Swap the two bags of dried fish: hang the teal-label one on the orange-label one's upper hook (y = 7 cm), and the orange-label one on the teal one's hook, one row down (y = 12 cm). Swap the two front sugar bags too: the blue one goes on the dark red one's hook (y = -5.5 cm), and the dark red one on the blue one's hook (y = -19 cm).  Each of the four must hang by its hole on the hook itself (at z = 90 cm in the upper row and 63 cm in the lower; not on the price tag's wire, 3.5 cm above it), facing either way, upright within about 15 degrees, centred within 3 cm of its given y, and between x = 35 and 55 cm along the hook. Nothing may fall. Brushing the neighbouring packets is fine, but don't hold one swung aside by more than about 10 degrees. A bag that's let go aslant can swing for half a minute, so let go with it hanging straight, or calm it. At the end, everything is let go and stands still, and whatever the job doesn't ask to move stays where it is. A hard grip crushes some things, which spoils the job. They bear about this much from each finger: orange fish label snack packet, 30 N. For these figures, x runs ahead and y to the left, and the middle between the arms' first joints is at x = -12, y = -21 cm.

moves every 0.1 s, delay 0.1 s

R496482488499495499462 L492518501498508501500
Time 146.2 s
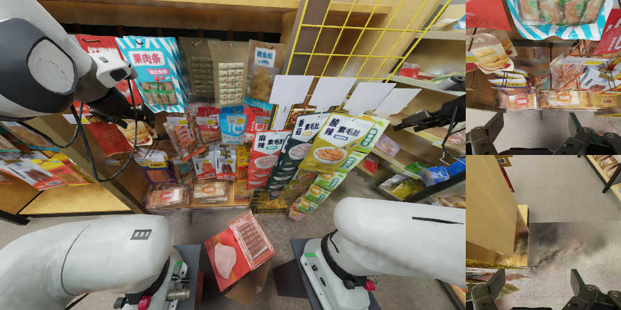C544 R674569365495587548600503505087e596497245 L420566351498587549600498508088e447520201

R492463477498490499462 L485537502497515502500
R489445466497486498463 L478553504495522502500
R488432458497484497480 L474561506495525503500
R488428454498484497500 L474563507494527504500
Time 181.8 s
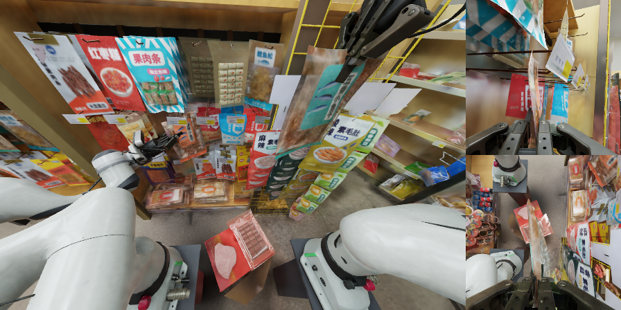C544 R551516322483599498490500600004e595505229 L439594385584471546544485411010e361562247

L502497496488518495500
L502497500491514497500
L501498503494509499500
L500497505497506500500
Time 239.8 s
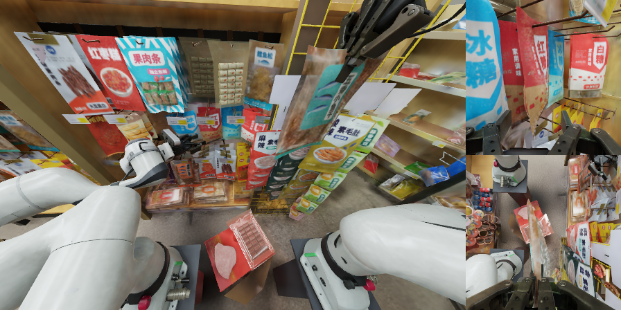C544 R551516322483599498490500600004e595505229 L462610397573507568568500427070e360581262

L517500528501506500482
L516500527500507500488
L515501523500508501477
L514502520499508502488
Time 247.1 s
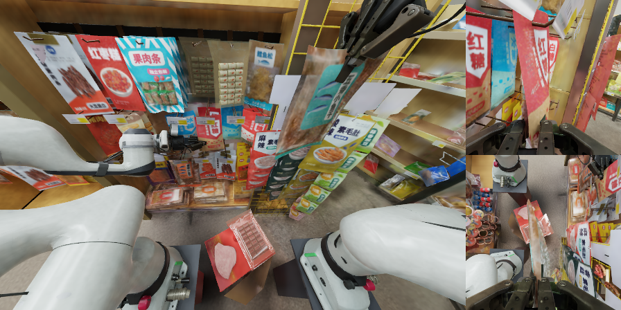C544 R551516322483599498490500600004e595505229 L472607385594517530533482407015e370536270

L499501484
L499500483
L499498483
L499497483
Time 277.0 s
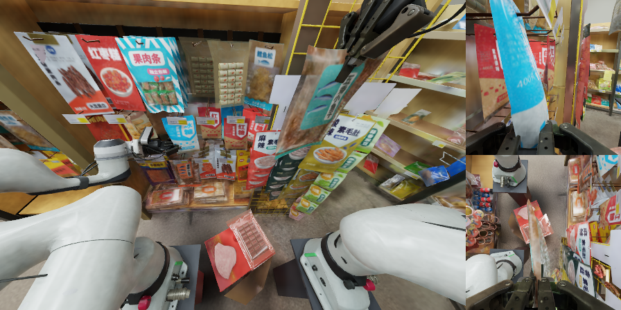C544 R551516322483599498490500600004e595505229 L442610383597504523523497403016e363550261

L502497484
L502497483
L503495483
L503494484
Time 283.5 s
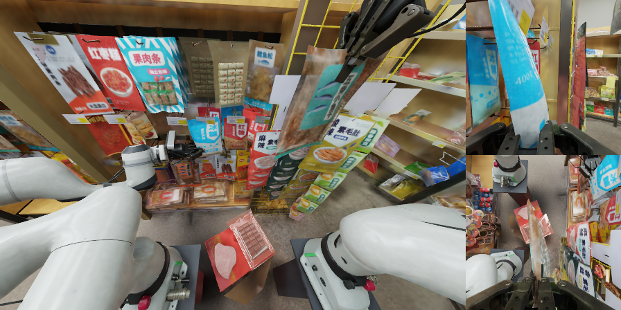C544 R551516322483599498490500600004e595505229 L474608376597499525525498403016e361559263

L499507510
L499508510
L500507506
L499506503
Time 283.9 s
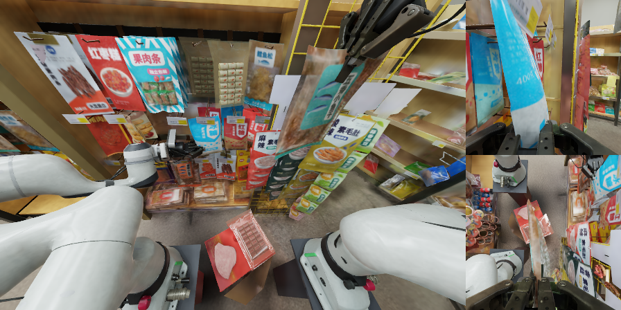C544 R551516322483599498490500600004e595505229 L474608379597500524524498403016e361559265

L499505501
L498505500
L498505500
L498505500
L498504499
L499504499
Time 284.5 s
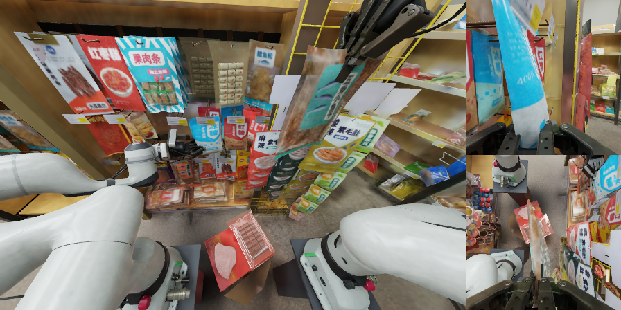C544 R551516322483599498490500600004e595505229 L474609380597501524524498403016e361559266

L500503498
L500503498
L500502498
L500501498
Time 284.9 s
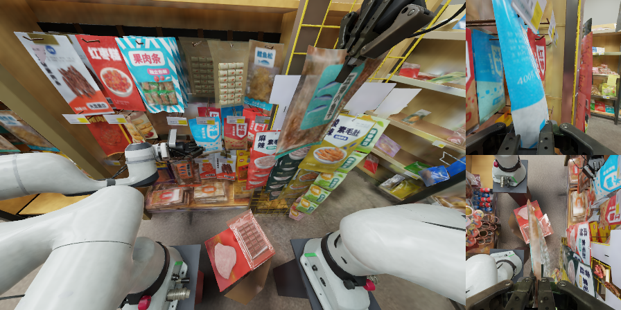C544 R551516322483599498490500600004e595505229 L474610380597501524524498403016e361559267

hold
hold
L500498498
L500498499
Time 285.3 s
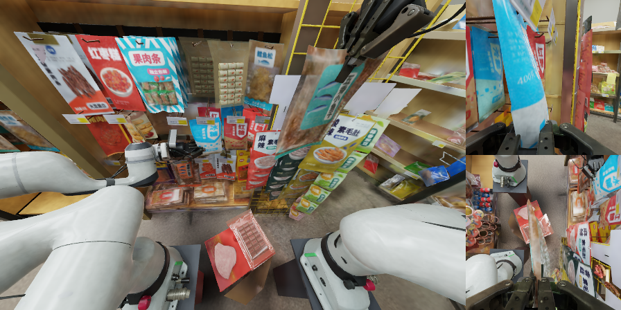C544 R551516322483599498490500600004e595505229 L474610380597502524524498403016e361558267

L500498499
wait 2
L499499501499500499490
L499500502498499499490
L498502506
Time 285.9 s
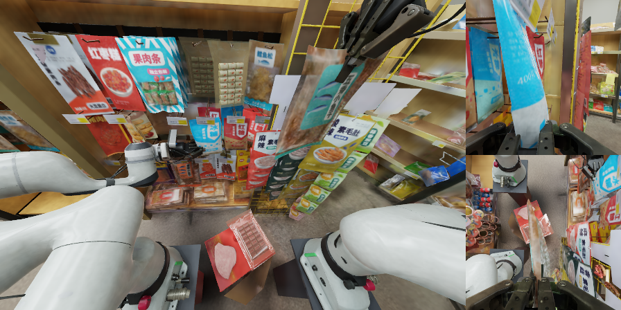C544 R551516322483599498490500600004e595505229 L474610380597502524524497403016e361558267

L498503509500500500490
L498504514503500501490
L498504518505500501490
L498505525510500502490
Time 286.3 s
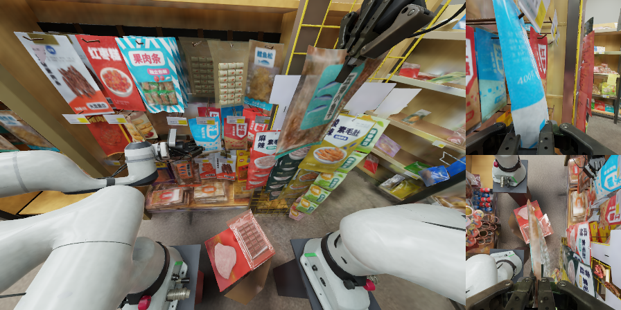C544 R551516322483599498490500600004e595505229 L472610382597502524524498403016e361558269

L497505529514501503490
L498505523512501502490
L500504515509501501490
L501504507507501500490
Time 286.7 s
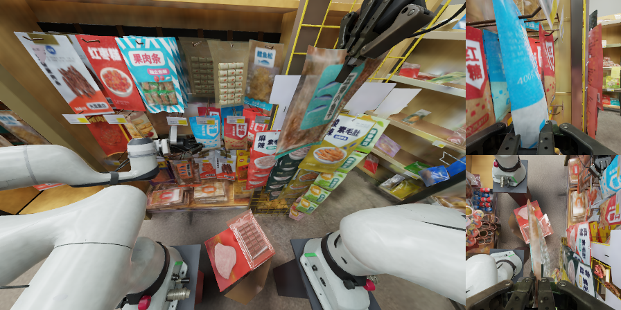C544 R551516322483599498490500600004e595505229 L471611389597504524524506403016e362558273

L502503502506500499490
L501502500505500499490
L501502500504500499490
L501500501504500498490
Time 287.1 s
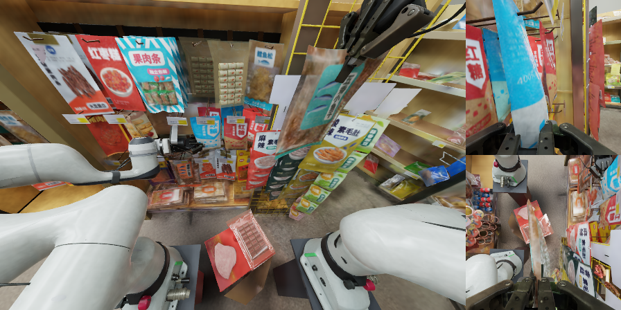C544 R551516322483599498490500600004e595505229 L472612389597505523523508403016e362559275

L501499502503499498490
L500498502502499498490
L499498502
hold
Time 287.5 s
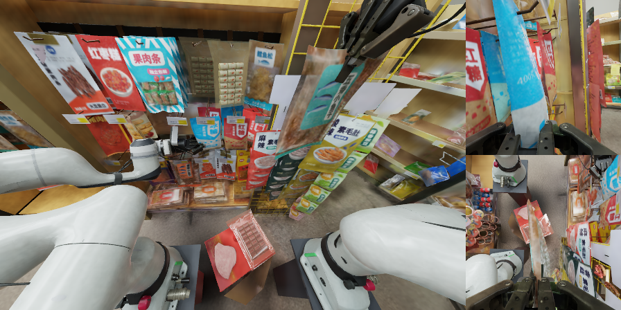C544 R551516322483599498490500600004e595505229 L472611389597501524523511403016e361563274

hold
hold
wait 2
L501502506499497501490
L502502513499494501490
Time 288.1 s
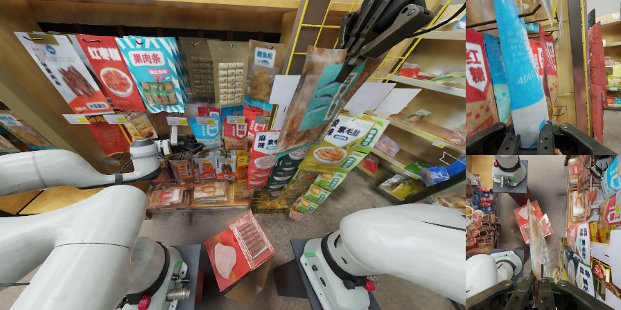C544 R551516322483599498490500600004e595505229 L471611390597501525525511404015e361564274

L502501519499492500490
L504498523499491499490
L505497525499491498490
L505497527499490497490
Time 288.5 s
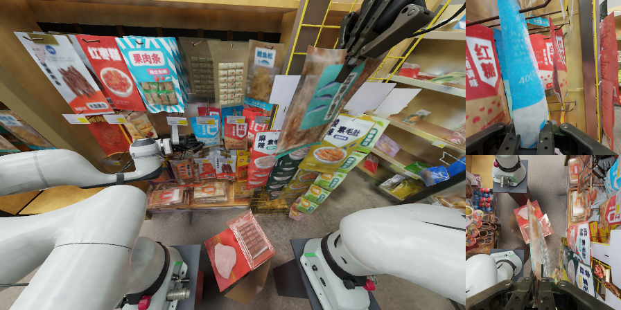C544 R551516322483599498490500600004e595505229 L470612396594504533532512406015e361566275

L505497528499490496490
L504497528499489496490
L504498521499492496490
L504499514499495496490e502505511
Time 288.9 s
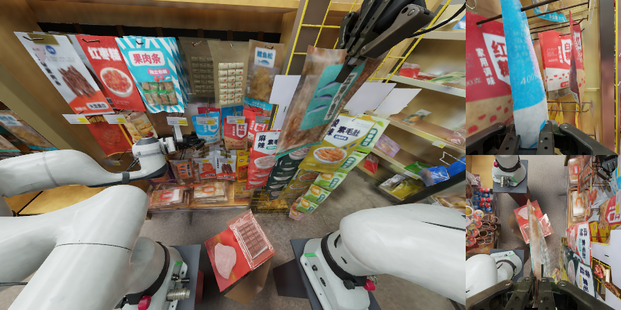C544 R551516322483599498490500600004e595505229 L470612403591504541541512409015e361569277

L504499508499498496490e502500509
L503499505
L503500504500500499525
L503500503500500499525
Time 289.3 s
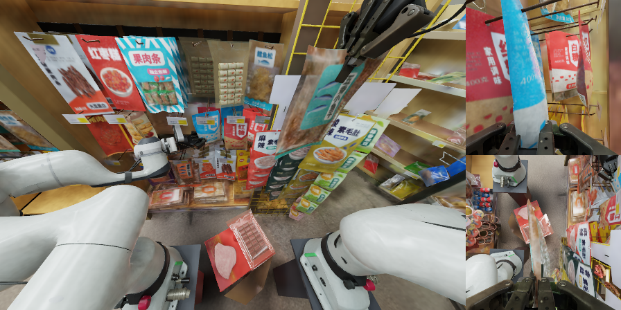C544 R551516322483599498490500600004e595505229 L470612404590503543543511410015e361571278

L504500503500500499525
L504501502499500499516
L502504501
L501506500
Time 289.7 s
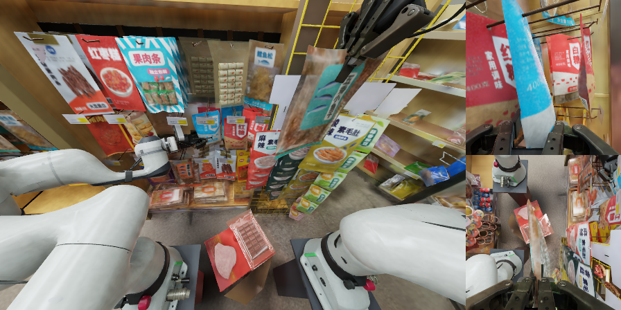C544 R551516322483599498490500600004e595505229 L471611405590501543543510410040e361571279

L499506499
L499505498
L499504498
L499503498
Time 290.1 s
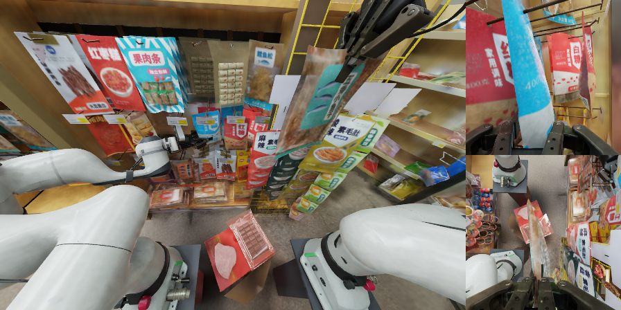C544 R551516322483599498490500600004e595505229 L471612405590501544543510410040e361571279

L499502498
hold
hold
hold
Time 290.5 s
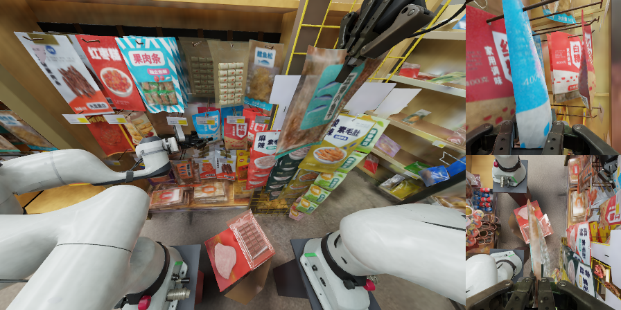C544 R551516322483599498490500600004e595505229 L471612405590501544543510410040e361571279

hold
hold
hold
hold
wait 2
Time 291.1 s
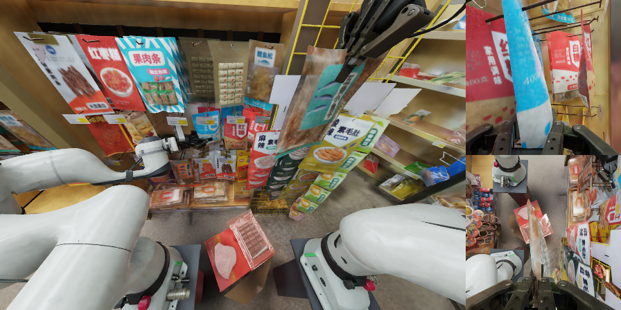C544 R551516322483599498490500600004e595505229 L471612405590502543543510410040e361570279

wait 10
L489499493500498500500
L477499486500496500500
L466499479500494500500
L461500473500494500500
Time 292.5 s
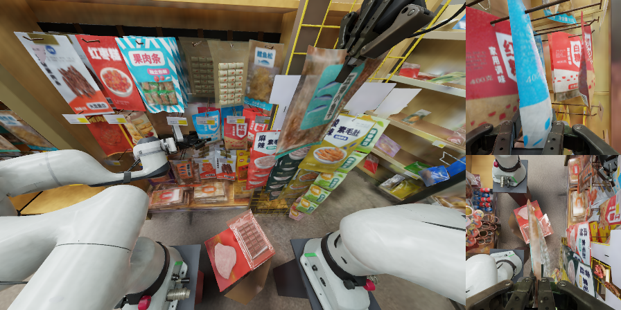C544 R551516322483599498490500600004e595505229 L466612403589501546546509412040e360570274

R481511502 L460500471500494501500
R462522504500500501495 L462501471501494501500
R444532506 L465499460499499501510
R433538506 L468497449498504500510
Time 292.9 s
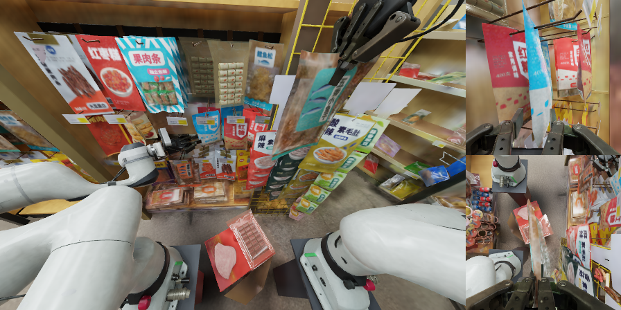C544 R545520323484599499489500599004e594505229 L454611395586499552552508415040e360566258

R430540506499502503495 L469496441496507500510
R430539507499502504495 L468498436494509501500
R431537507499502504495 L470500435493511501500
R432536507498502504495 L471502435492512501500
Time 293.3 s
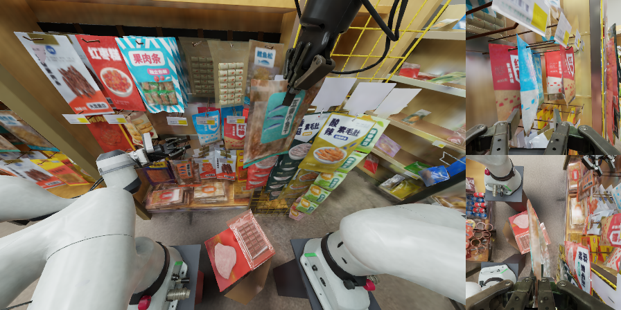C544 R525532325483599500489499599004e591504230 L443607378588494546547505412050e364557243

R432537507498502504495 L473503439494512499500
R432538508498502504495 L474503443496512497500e515487470
R434542509498502503495 L474502448498513495500e510501475
R435545510498503503495 L472500453500513493500
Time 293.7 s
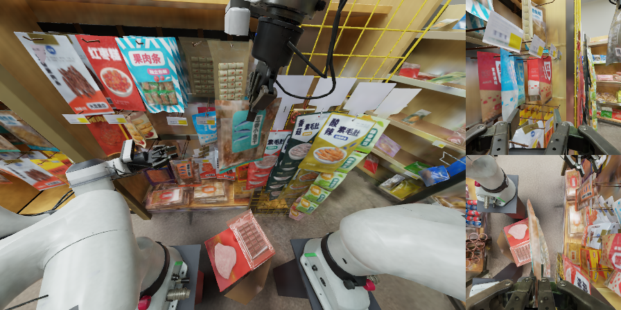C544 R507544327482598500490498599004e588502234 L435605360593490537537501407050e369549232

R437549511498503503495 L474500455500514493500
R439551512498504503495 L477501454501515494500
R441553513497505502495 L487503456500516496500
R441553514497505502495 L495505458499517499500
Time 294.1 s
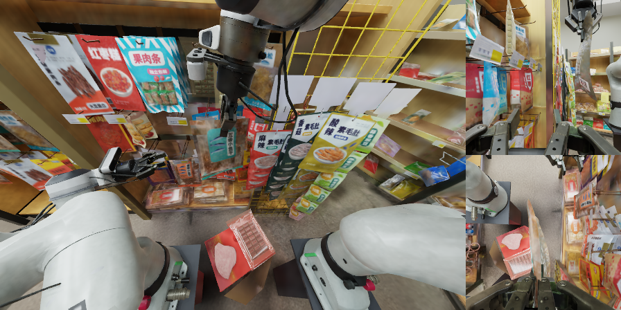C544 R490560330482598501491497600004e583499242 L429602345595480524525501403050e371550227

R441553516498505502495 L500507466498515501500
R442552517498505501495 L502508474498512502500e497513497
R443553517499504500495 L501509484497509503500e497512497
R441551517498504500495 L499510491497506503500
